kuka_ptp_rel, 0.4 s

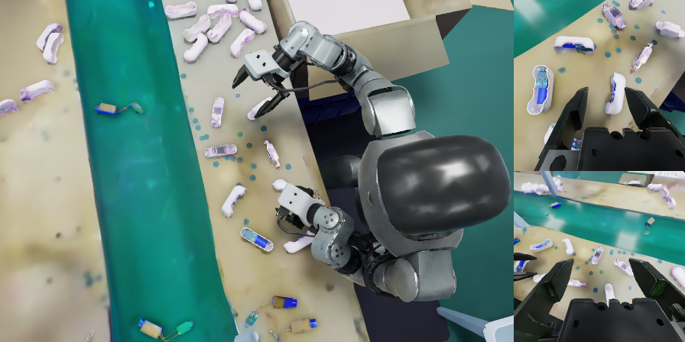R joints -9 -45 -48 -40 9 80 77, 238 -266 185, 73 37 -58, 41 -91 -6, 82. L joints -24 3 -29 -35 -92 88 81, 181 -48 65, 46 -48 -74, -65 -75 8, 54. Camera 266 48 864, -3 -21 -98, -99 16 0

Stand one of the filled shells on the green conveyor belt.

L: PTP_REL {A1 -3.24, A2 2.94, A3 -6.32, A4 0.40, A5 -4.53, A6 -2.63, A7 3.21}
L: GRIP(53.5)
